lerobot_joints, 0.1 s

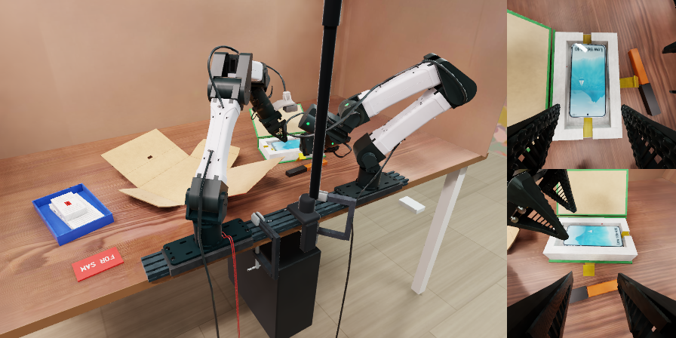R joints 57 46 14 -30 49 54, 198 -183 81, 80 -16 -58, -20 -98 0, 56. L joints -44 136 118 -58 27 58, 328 -154 82, -15 -49 -86, -97 24 3, 83. Camera -592 453 565, 76 -42 -49, -48 -88 0
{"right_j1.pos": 56.6, "right_j2.pos": 45.8, "right_j3.pos": 14.5, "right_j4.pos": -29.9, "right_j5.pos": 49.0, "right_j6.pos": 54.3, "right_grip.pos": 63, "left_j1.pos": -43.6, "left_j2.pos": 136.2, "left_j3.pos": 117.7, "left_j4.pos": -58.0, "left_j5.pos": 26.9, "left_j6.pos": 57.9, "left_grip.pos": 94}

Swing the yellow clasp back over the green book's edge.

{"right_j1.pos": 56.6, "right_j2.pos": 45.8, "right_j3.pos": 14.5, "right_j4.pos": -29.9, "right_j5.pos": 49.0, "right_j6.pos": 54.3, "right_grip.pos": 63, "left_j1.pos": -41.3, "left_j2.pos": 134.2, "left_j3.pos": 124.6, "left_j4.pos": -62.8, "left_j5.pos": 29.1, "left_j6.pos": 58.4, "left_grip.pos": 95}
